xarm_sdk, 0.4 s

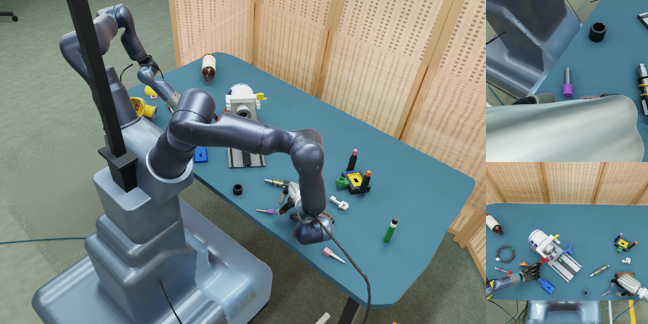R 256 -292 45, -36 59 -72, 86 50 -2, 32, tips -11 91 121, -27 117 148, -30 77 98, -43 78 81, -58 81 72. L 389 144 73, 70 -70 10, 8 -6 -100, 19, tips -3 92 114, 16 110 146, 17 78 90, 32 83 76, 51 85 69. Camera -399 -758 994, 52 50 -69, 70 -71 1
right.set_servo_cartesian([256.1, -291.7, 44.6, -178.7, -43.7, 119.4])
right.set_gripper_position(283)
right.move_thumb(-10.8, 90.7, 120.6)
right.move_index(-27.1, 117.0, 147.8)
right.move_middle(-29.7, 76.6, 97.7)
right.move_ring(-42.8, 78.2, 81.3)
right.move_little(-58.4, 81.0, 72.1)
left.set_servo_cartesian([388.9, 143.9, 73.2, -84.3, 0.7, -134.9])
left.set_gripper_position(174)
left.move_thumb(-3.4, 92.4, 114.2)
left.move_index(15.5, 110.0, 145.6)
left.move_middle(16.8, 78.2, 90.4)
left.move_ring(31.8, 83.3, 75.8)
left.move_little(50.5, 85.5, 68.5)

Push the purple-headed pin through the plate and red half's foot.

right.set_servo_cartesian([251.4, -285.9, 32.3, -178.7, -43.8, 119.5])
right.set_gripper_position(269)
right.move_ring(-42.9, 78.2, 81.4)
left.set_servo_cartesian([388.8, 143.9, 73.3, -84.3, 0.7, -134.9])
left.set_gripper_position(0)
left.move_thumb(-3.3, 92.4, 114.4)
left.move_index(15.5, 109.9, 145.6)
